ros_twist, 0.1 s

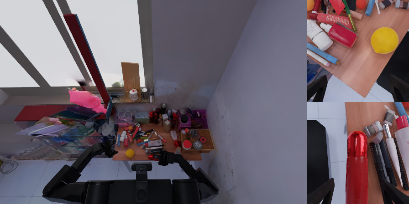R 290 -90 78, 27 49 -83, 96 -11 25, 63. L 356 280 133, 33 -47 -82, -82 -57 0, 85. Camera -74 -65 1241, 64 1 -77, -1 -100 -2

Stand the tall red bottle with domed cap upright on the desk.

right_twist: {linear: {x: 0.006, y: 0.002, z: -0.006}, angular: {x: -0.03, y: -0.01, z: -0.01}}
right_gripper: {position: 0.064}
left_twist: {linear: {x: 0.000, y: 0.000, z: 0.000}, angular: {x: 0.00, y: 0.00, z: 0.00}}
left_gripper: {position: 0.086}
